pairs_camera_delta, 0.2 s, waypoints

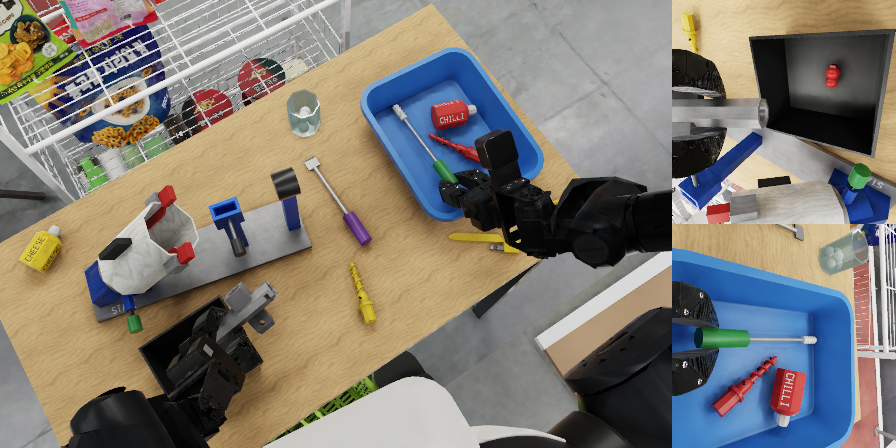R 200 -75 1121, -33 -30 89, 88 -45 17, 20. L -155 145 942, 6 -32 95, -64 -74 -21, 28. Camera 1077, 0 -34 -94

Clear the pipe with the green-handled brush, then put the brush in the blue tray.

R: position x=+0 y=+2 z=+3 rotation rx=-0.2 ry=+0.0 rz=-0.1 grip=-20 | L: position x=+0 y=+0 z=+0 rotation rx=+0.0 ry=+0.1 rz=+0.0 grip=-28
